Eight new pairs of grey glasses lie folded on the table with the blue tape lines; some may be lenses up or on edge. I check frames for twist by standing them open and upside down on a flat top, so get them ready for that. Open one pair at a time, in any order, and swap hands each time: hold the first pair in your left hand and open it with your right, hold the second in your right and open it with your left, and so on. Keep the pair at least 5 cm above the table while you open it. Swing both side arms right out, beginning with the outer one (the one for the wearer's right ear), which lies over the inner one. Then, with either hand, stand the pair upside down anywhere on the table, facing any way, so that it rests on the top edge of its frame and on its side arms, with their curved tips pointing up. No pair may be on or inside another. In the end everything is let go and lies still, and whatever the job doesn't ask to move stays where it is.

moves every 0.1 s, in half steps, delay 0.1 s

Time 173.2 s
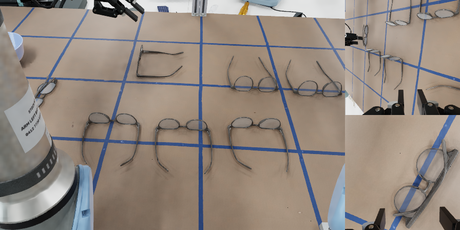C546 R642636391500600500408500460072 L480584411574567497433574493020

R501552498
R499532498
R498518499
R498510499
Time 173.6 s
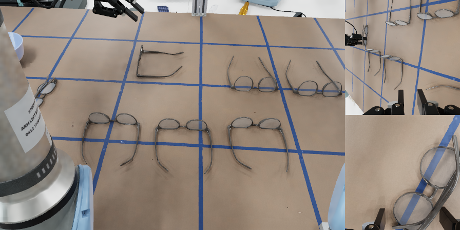C546 R642643391500600500408500461072 L480584411574567497433574493020

R498506499
hold
hold
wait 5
R500498500500500500460
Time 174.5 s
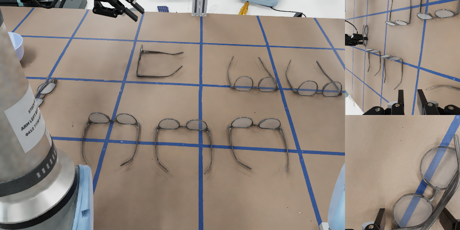C546 R642644391500600500408500461072 L480584411574567497433574493020

R500498500500500500460
R500498500500500500460
hold
R500498500500500500460
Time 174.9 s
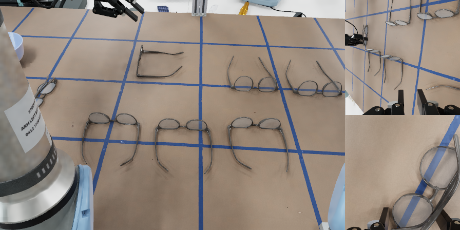C546 R642644391500600500408500461058 L480584411574567497433574493020

R500500500500500500460
R500500500500500500460
R500500500500500500460
hold
